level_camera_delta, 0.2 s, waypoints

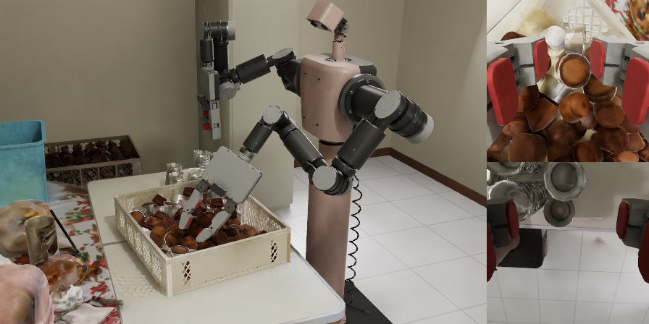R -134 669 2178, 2 100 0, -35 1 94, 106. L -151 751 1457, -57 79 -24, -79 -44 43, 49. Camera 886, 0 34 94, 100 0 0

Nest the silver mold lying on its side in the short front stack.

R500500500500500500500 L496504499500501500502
